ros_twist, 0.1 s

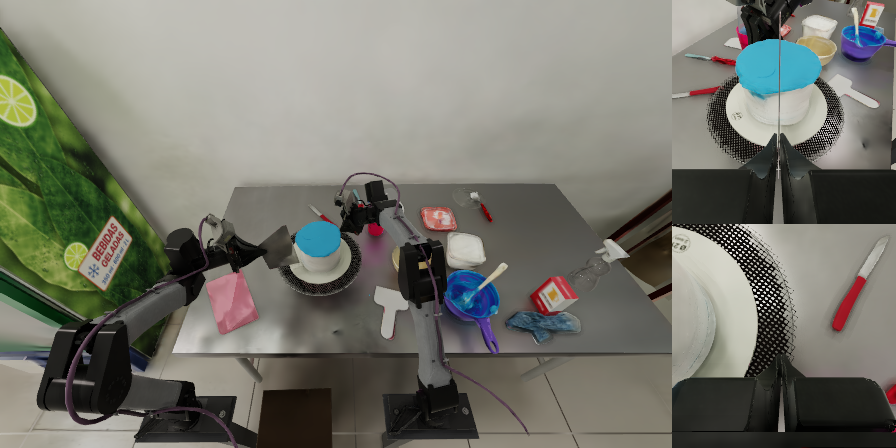R 544 -94 117, 29 78 -55, 94 -33 3, 0. L 359 140 236, 42 -90 -4, -91 -42 2, 2. Camera -115 -69 869, 67 0 -74, -1 -100 0

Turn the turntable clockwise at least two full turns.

right_twist: {linear: {x: -0.113, y: -0.092, z: -0.013}, angular: {x: 0.00, y: -0.03, z: -0.40}}
right_gripper: {position: 0.000}
left_twist: {linear: {x: 0.000, y: 0.000, z: 0.000}, angular: {x: 0.00, y: 0.00, z: 0.00}}
left_gripper: {position: 0.000}
